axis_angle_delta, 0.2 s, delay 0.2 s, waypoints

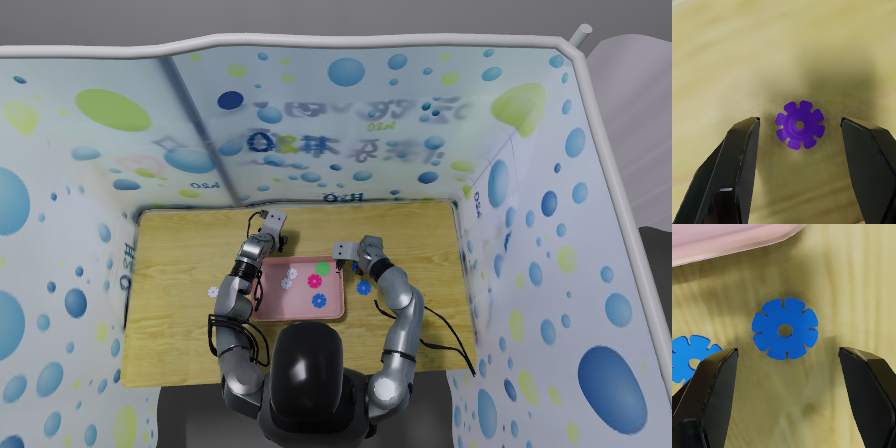R 341 -101 40, 2 9 -100, 99 -15 1, 50. L 413 143 40, 47 -15 -87, -33 -94 -1, 40. Camera 44 -23 1134, 36 0 -93, 4 -100 2

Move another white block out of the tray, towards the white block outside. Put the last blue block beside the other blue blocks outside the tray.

right position: -1.8 1.8 1.3; rotation: 0.64 0.01 -0.77 3.2; gripper: 5.0
left position: -1.6 -0.9 0.9; rotation: -0.10 -0.03 -1.00 6.6; gripper: 4.0
